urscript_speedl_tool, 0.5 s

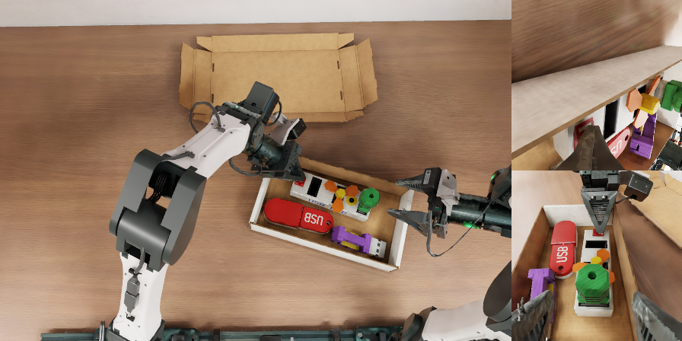R 260 761 229, -85 41 32, 36 2 93, 58. L 83 838 303, 67 71 -22, 67 -70 -25, 0. Camera 886, -1 94 35, 100 1 0

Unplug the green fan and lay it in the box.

speedl(in_tool([-0.027, -0.003, 0.059, -0.02, 0.00, 0.01]), a=5) # right
rq_move(97) # right
speedl(in_tool([0.002, 0.002, -0.002, -0.01, 0.00, 0.00]), a=5) # left
rq_move(253) # left
